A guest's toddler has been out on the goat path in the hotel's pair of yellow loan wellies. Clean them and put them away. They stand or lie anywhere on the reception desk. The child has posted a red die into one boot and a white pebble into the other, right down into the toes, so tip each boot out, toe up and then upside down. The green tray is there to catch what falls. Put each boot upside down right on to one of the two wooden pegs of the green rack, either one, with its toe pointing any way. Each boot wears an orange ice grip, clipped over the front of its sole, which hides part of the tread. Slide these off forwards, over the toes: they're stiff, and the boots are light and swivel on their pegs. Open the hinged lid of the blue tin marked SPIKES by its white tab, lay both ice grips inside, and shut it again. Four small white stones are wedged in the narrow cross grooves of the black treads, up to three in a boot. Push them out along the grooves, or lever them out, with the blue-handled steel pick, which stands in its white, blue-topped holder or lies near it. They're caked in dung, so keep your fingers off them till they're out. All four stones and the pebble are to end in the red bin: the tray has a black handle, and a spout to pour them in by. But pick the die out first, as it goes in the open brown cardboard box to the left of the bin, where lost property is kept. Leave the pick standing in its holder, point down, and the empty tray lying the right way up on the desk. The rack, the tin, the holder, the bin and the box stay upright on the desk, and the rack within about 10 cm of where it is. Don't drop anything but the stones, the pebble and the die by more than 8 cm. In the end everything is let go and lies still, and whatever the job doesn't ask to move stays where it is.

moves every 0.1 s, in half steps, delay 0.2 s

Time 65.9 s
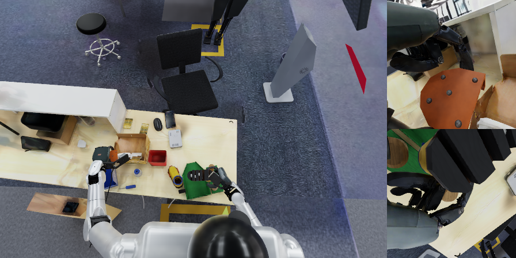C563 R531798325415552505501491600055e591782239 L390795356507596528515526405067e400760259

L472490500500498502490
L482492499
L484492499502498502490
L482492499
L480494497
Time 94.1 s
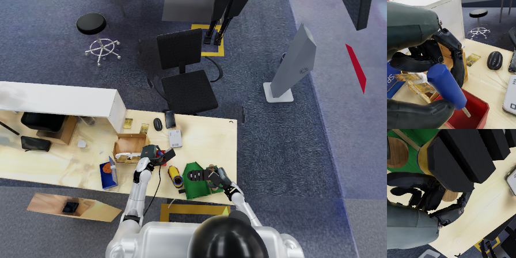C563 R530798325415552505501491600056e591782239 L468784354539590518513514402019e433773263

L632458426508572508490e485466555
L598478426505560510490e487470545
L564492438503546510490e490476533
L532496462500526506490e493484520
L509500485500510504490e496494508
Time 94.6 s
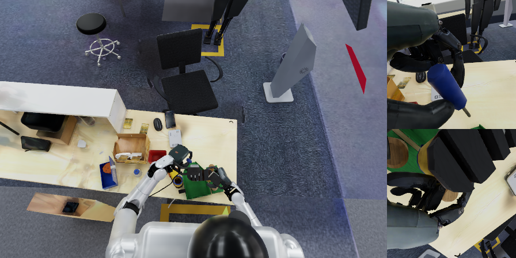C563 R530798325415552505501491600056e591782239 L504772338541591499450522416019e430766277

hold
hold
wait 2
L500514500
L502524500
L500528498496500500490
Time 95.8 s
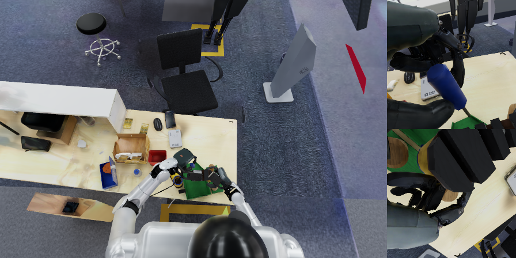C563 R530798325415552505501491600056e591782239 L508778334539592495442520421019e429765277

L501508486
L501510482
L501510480
L501510480
L501508476
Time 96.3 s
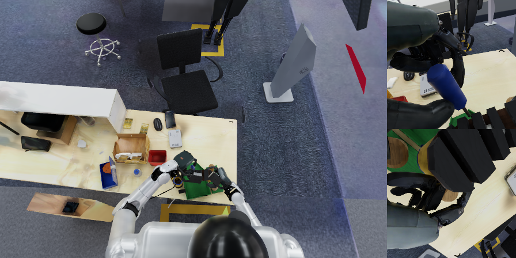C563 R530798325415552505501491600056e591782239 L508780331539592495442520421019e429767275

L500508470
L500506470
L500506474
L500506472
L500506468
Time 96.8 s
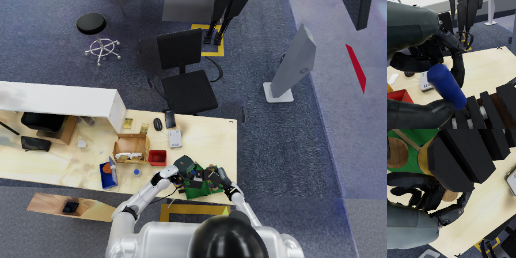C563 R530798325415552505501491600056e591782239 L508781325539592495443520421019e428769271

L500506468
L500506472
L500504470
L498502468
L498502468
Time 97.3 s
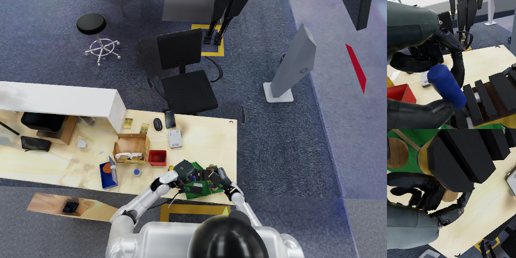C563 R530798325415552505501491600056e591782239 L508781319539592495443521421019e426770267

L511500481
L522496495
L528492500
L526492500e536508500
L514496503e528508496
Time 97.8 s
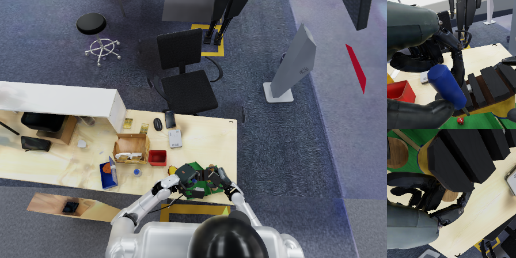C563 R530798325415552505501491600056e591782239 L511781314539592495442520421019e428772264

L504500508
L501504514
L501504520
L501502522
L501502522
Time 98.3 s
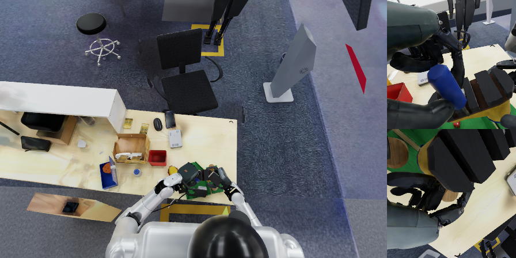C563 R530798325415552505501491600056e591782239 L513780316539592494442520421019e432772265

L502500526
L500498530
L500496532
L500496528
L500494528
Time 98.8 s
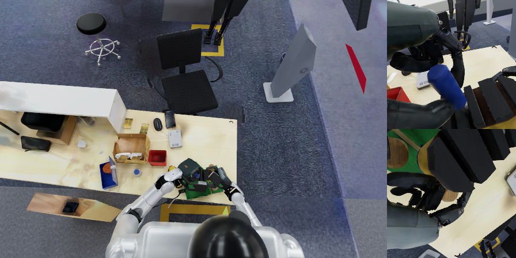C563 R530798325415552505501491600056e591782239 L513781322539592494442520421019e433771269

L500494530
L500494532
L500496528
L498492528
L498490528
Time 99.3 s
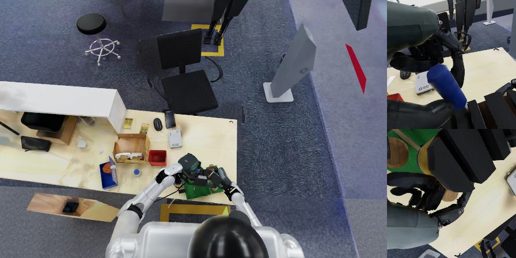C563 R531798325415552505501491600056e591782239 L513780329539592494442519421019e434768274

L498488528
L489496517
L478502505
L470506502
L474504500
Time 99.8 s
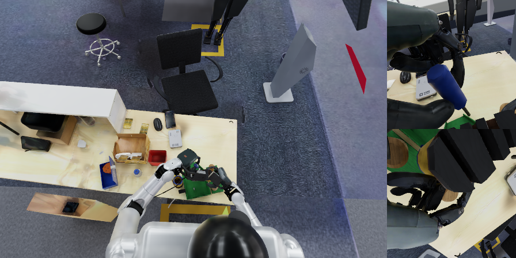C563 R531798325415552505501491600056e591782239 L512779334539592495442520421019e434766277

L474504500
L472506498
L470508500
L474506500
L486504495
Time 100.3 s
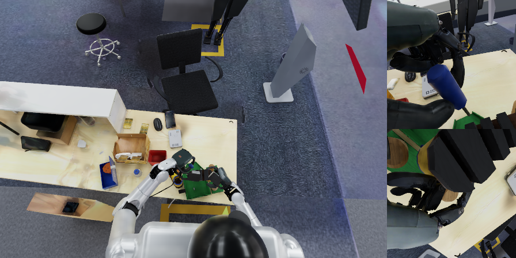C563 R530798325415552505501491600056e591782239 L505780334539592495442520421019e429766276

L496504492
L499506486
L499508482
L501510480
L501510480
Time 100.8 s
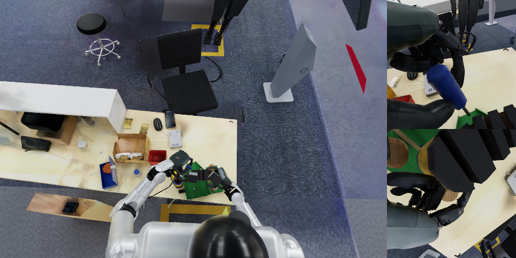C563 R530798325415552505501491600056e591782239 L503781332539592495442520421019e426767273

L501508476
L500506472
L500506468
L500506472
L500508472
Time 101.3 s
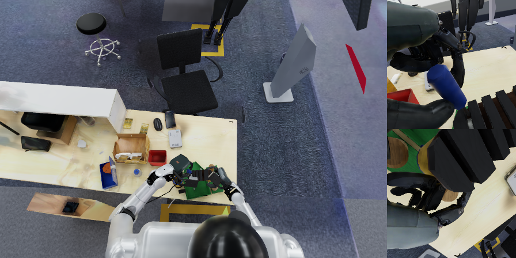C563 R530798325415552505501491600056e591782239 L503782327539592495443520421018e425769269

L500508470
L500508470
L500508472
L501508478
L501504480
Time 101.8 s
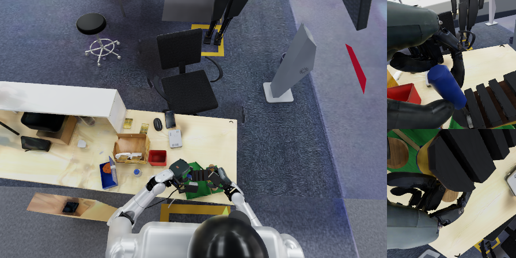C563 R530798325415552505500491600056e591782239 L503782321539592496443521421018e423770265

L499502480
L499502480
L499502482
L499502484
L499502488
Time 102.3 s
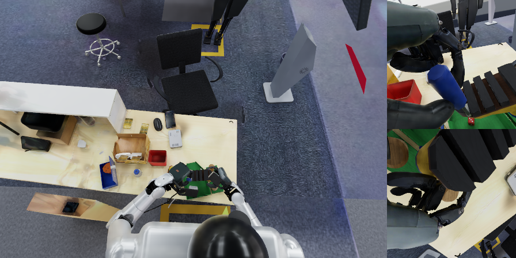C563 R531798325415552505501491600056e591782239 L503782316539592495443520421019e423771262

L497490490
L495478490
L494472494
L494478496
L498488498
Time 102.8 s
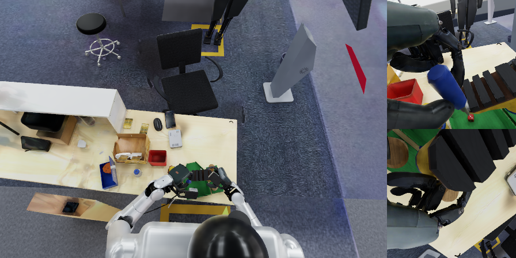C563 R531798325415552505501491600056e591782239 L502780313539592495442520421019e422772261

hold
hold
hold
L500504508496500500490e502498508
L502510530488504499490e504490530
L499514554482506497490e503478554
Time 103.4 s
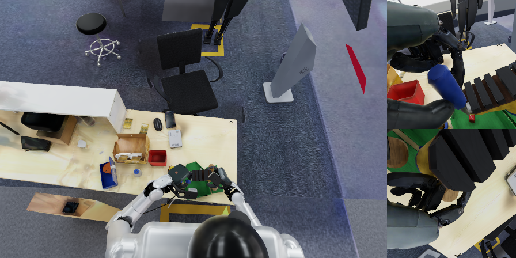C563 R531798325415552505501491600056e591782239 L502778313539592494442519421019e422771262

L496508570482504495490e502470564
L494500568484502495490e501468558
L493496549490500497490e500476540
L495498522e501490516
L498502504
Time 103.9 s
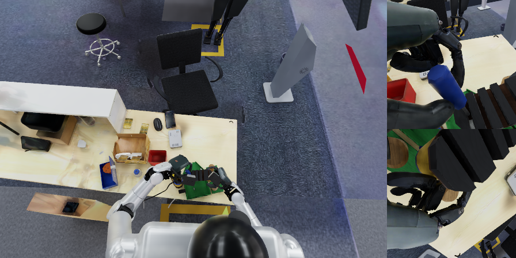C563 R531798325415552505501491600056e591782239 L501779326542588479440510421019e423766273

hold
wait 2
L500506500
L502512500
L504516500498498500490
L504518498
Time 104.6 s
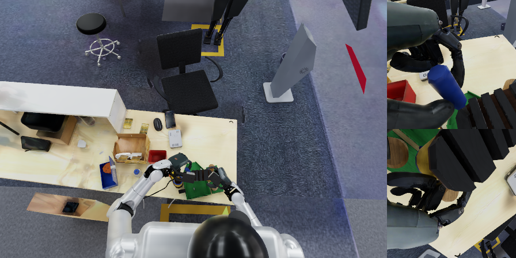C563 R531798325415552505501491600056e591782239 L501780328542588478440510421019e423765275

L506520494
L506520492
L505514480
L502508474
L501506478
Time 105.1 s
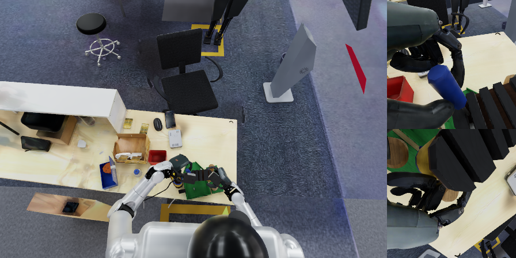C563 R531798325415552505501491600056e591782239 L502784327543588478441509420019e424766273

L499506480
L499504476
L499504478
L499504480
L501504480
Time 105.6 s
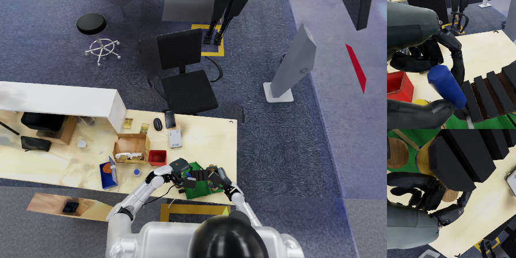C563 R530798325415552505500491600056e591782239 L502784322543588478441509420019e422768270

L501504482
L499504482
L499504488
L498492492
L494480492
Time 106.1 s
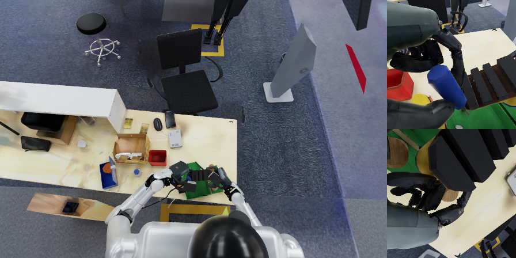C563 R530798325415552505501491600056e591782239 L502785318543588478440509420019e422769267

L492474492
L491474490
L494484494
L498496498
hold
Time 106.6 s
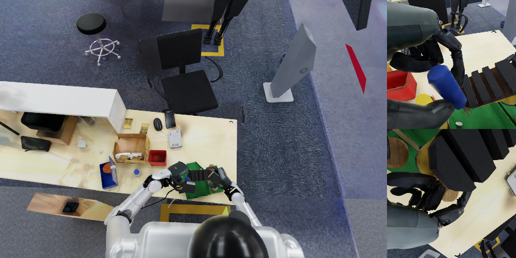C563 R530798325415552505501491600056e591782239 L501780316543588478440509420019e421769267

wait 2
L496498506500498500490e502500500
L492490531504488498490e510504499
L484482563510476495490e520508499
L469474590514462495490e530512496
L450470607516452495490e538514494
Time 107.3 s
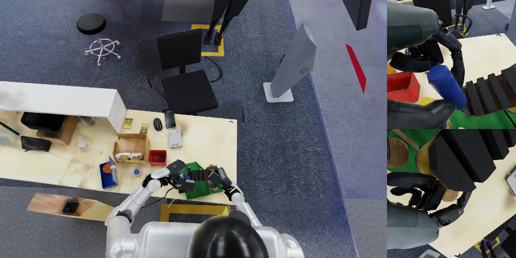C563 R530798325415552505501491600056e591782239 L499778320544588483445511417019e422769266

L427472615516442493490e546516491
L402480612512434493490e551516487
L378496599504430494490e555516487
L358516580498426494490e557514485
L347540555492424496490e559512482
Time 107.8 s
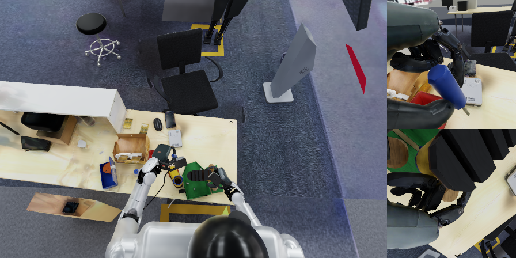C563 R530798325415552505501491600056e591782239 L480772349546587519493525403019e433773264

L345564523484428497490e559510480
L351582491478432497490e557508479
L366596464474436498490e555504479
L389600444472444498490e551502479
L414596435472454498490e543500481
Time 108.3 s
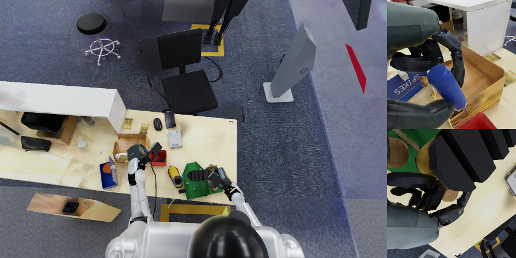C563 R530798325415552505501491600056e591782239 L439786357527590534556514418019e447775260

L436584434474464500490e535500484
L459564444480474499490e527498488
L480538465488484499490e516498493
L493514486496494498490e506500498
L500504498
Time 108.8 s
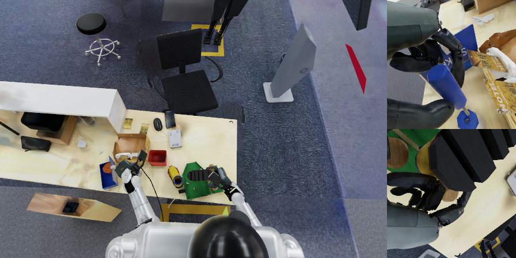C563 R530798325415552505501491600056e591782239 L420806342517596521581499441019e456775256

hold
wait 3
L500506500
L500512500
L500516498
L500516498
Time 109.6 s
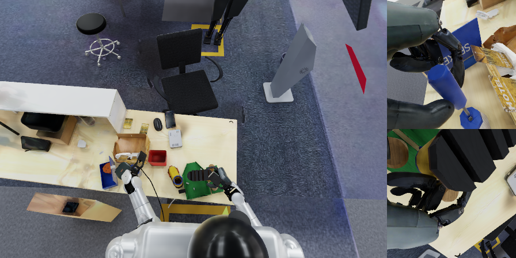C563 R530798325415552505501491600056e591782239 L420808341518596521581498442019e457775256

L498518498e483506491
L498518498e481506491
L498518498
L500516500
L500514500
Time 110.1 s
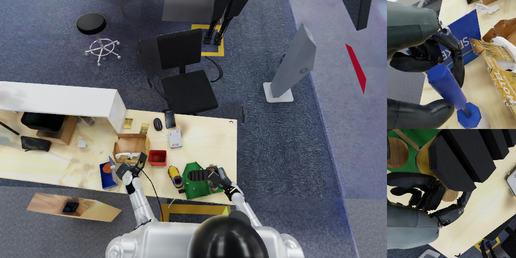C563 R530798325415552505501491600056e591782239 L420813341518596521582498442019e455776254

L500512500
L500512500
L500510500
L500510500
L500508500
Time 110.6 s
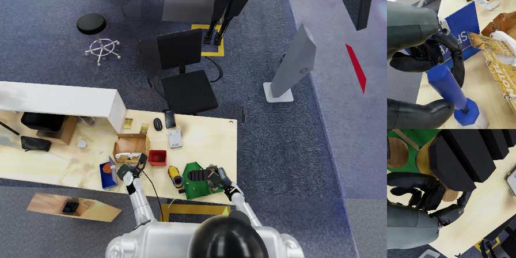C563 R530798325415552505501491600056e591782239 L420816341518596521582497442019e454776254

L498506500
L498506500
L498506500
L500508500
L498508500
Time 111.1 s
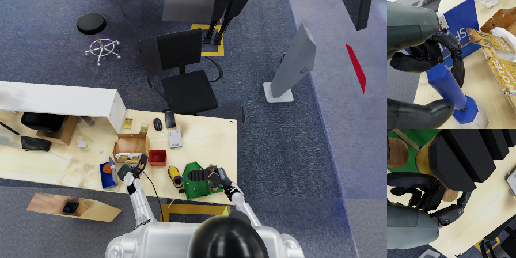C563 R530798325415552505501491600056e591782239 L420818341518596521582497442019e454776254

L498508500
L498506500
L498506500e488502497
L498506500e488502497
L498508498
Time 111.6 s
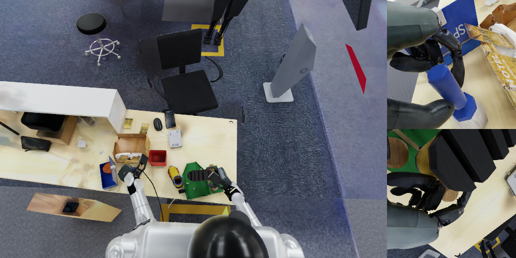C563 R530798325415552505501491600056e591782239 L420820341518596521582497442019e453776254

L500504500
hold
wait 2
L500500500500500498528
L500500500500500498528
L498500500500500500515
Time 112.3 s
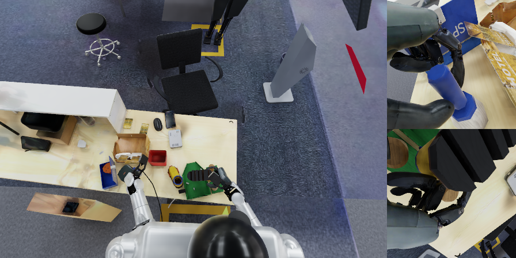C563 R530798325415552505501491600056e591782239 L420821341518596521581497442019e452777254

L498498500500500500505
hold
hold
L500484502e502500500
L500450502e506500500
L502424502e510498501
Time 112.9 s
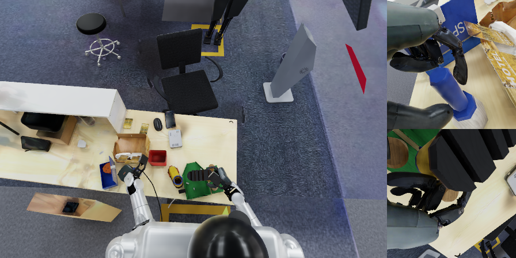C563 R530798325415552505501491600056e591782239 L420820341518596520581497442032e452777254

L504434502e508498502
L504468502e504500502
L504494502
L504500502
hold
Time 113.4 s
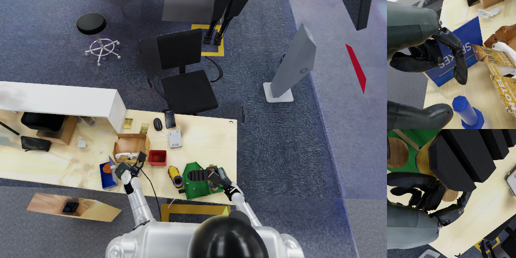C563 R530798325415552505501491600056e591782239 L419808341518596521582497442032e453776254

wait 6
R496470502504506506490e500500496
R488418503513514513490e502500494
R488408497515514515490e504500492
R496454496506506508490e504500496
R500494498
hold
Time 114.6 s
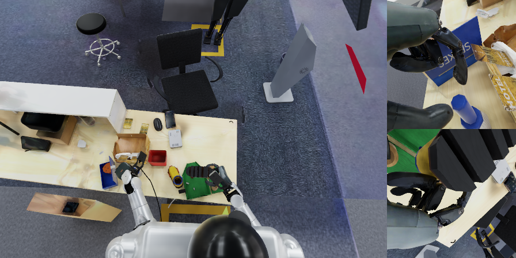C563 R529785326412544516509484598056e591782238 L420808341518596521581497442032e453776254

hold
hold
R509500519496508508490e498500508
R532502564487526525490e492500529
R554504597480540533490e485498547
R545502582484534527490e486498541
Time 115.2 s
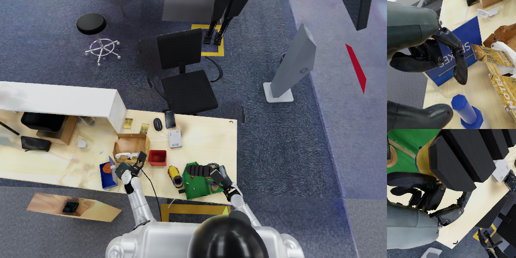C563 R530785329410539519516489598056e591782239 L420808341518596521581497442032e453776254

R518498537495514512490e491498521
R503498510
hold
hold
hold
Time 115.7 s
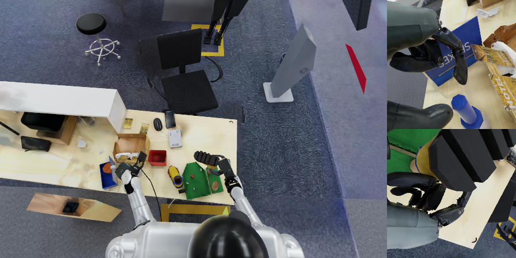C563 R537785341410528532534501594056e589782245 L420808341518596521581497442032e453776254

R502512500
R502524500498502500490
R502542500
R502552500
R502554498
R500548500496500498490
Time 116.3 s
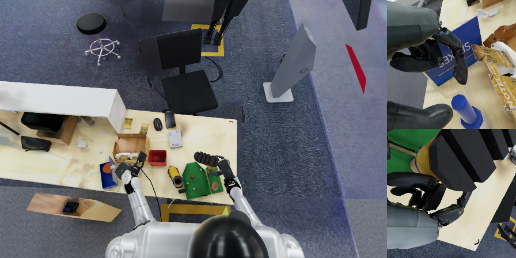C563 R538791341410528532534501594056e588782245 L420808341518596521581497442032e453776254

R500542500494500496490
R500534502
R500526502e509498512
R500514500e511498509
R504512502498500498490
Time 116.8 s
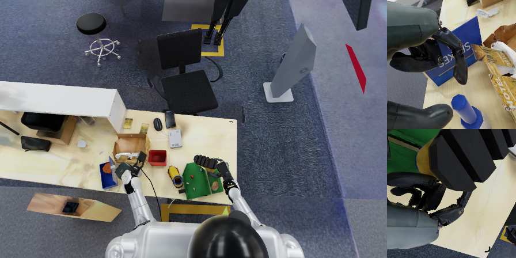C563 R537802341410530532534503594056e588782246 L420808341518596521581497442032e453776254

R502516502
R500514500
R498510500500500498490
R498510500
R498510500
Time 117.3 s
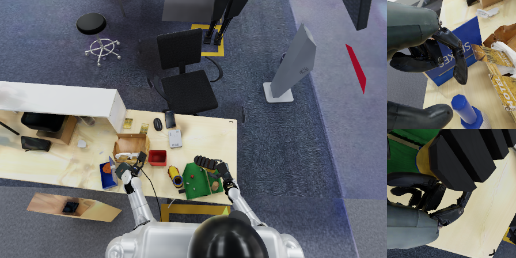C563 R538806341410531531534504594056e589782248 L420808341518596521581497442033e453776254

R498512500498500498490
R498508500
hold
hold
hold
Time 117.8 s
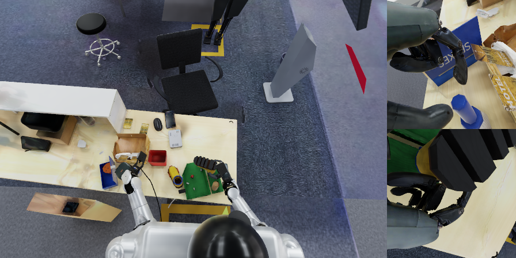C563 R538808341410532531534505594056e588782248 L420808341518596521581497442033e453776254

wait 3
R500500500500500500521
R500500500500500500521
R500500500500500500515
hold
hold
